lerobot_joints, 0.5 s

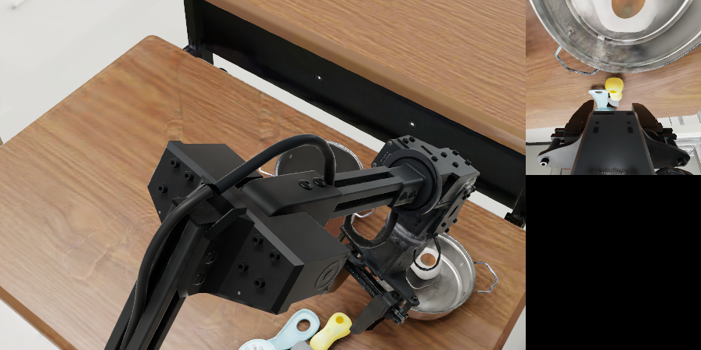R joints -12 34 -4 6 92 4, 304 -47 52, -54 19 -82, -30 -95 -1, 41. Camera 24 -156 613, 50 37 -78, 60 -80 0
{"j1.pos": -11.6, "j2.pos": 34.5, "j3.pos": -3.6, "j4.pos": 5.7, "j5.pos": 92.0, "j6.pos": 3.6, "grip.pos": 78}

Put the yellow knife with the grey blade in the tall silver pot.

{"j1.pos": -11.0, "j2.pos": 37.4, "j3.pos": -2.5, "j4.pos": 5.5, "j5.pos": 88.6, "j6.pos": 3.2, "grip.pos": 77}
